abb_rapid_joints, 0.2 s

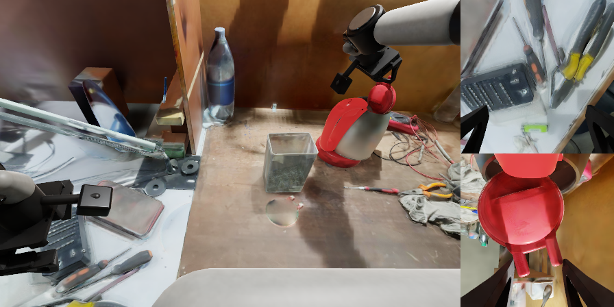R joints -90 24 -95 -54 -27 19 -78, 632 -347 271, 17 -75 -64, 97 23 -1, 45. L joints -106 111 -115 -134 -6 30 -68, 226 349 181, -1 5 -100, -97 -26 0, 89. Torso joints 640. Base. Camera 66 61 557, 70 0 -72, 0 -100 0
T_ROB_R: MoveAbsJ [-89.6,23.5,-94.9,-53.8,-27.5,19.1,-78.3], vmax, fine, tool0;
T_ROB_R: g_MoveTo 45.0;
T_ROB_L: MoveAbsJ [-105.5,111.1,-114.8,-134.1,-6.0,30.0,-67.8], vmax, fine, tool0;
T_ROB_L: g_MoveTo 89.3;
Set_torso [640.0];
Set_base [0.0,0.0,0.0];

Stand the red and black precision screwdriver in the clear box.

T_ROB_R: MoveAbsJ [-89.2,23.2,-94.7,-53.3,-27.8,18.7,-77.7], vmax, fine, tool0;
T_ROB_R: g_MoveTo 0.0;
T_ROB_L: g_MoveTo 90.0;
